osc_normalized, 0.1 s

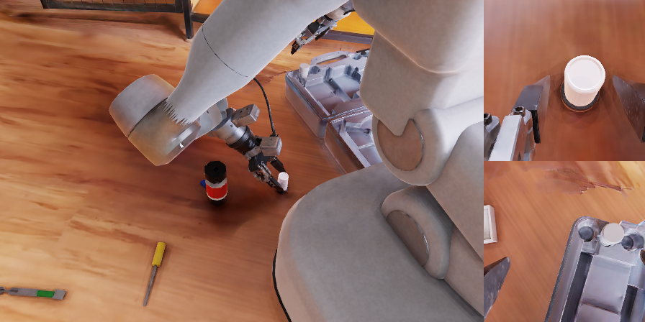R 491 -72 229, 44 15 -88, 33 -94 0, 101. L 208 125 40, -40 -52 -75, -79 61 0, 51. Camera -350 484 867, 60 -26 -75, -40 -92 0

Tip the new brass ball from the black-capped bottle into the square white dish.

[0.000, 0.000, 0.000, 0.000, 0.000, 0.000, -0.93, 0.000, 0.000, 0.000, 0.000, 0.000, 0.000, 0.09]
